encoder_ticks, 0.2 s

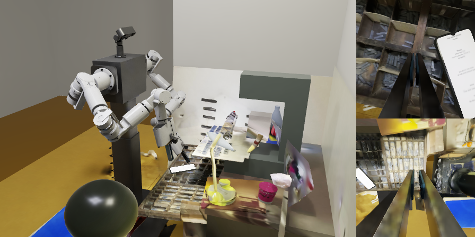R joints -33 55 49 -104 57 114 46, 444 -348 42, 21 -1 -98, -1 -100 0, 8. L joints 36 95 31 -83 -26 81 -128, 379 122 -215, 51 11 -85, 21 -98 1, 3. Camera 939 -1617 742, -32 88 -34, 94 34 0
1677,2677,2606,869,2696,3344,2575,8,2456,3132,2404,1105,1753,2973,591,3

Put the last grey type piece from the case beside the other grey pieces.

1678,2680,2607,869,2697,3345,2576,6,2456,3132,2404,1105,1753,2973,591,0
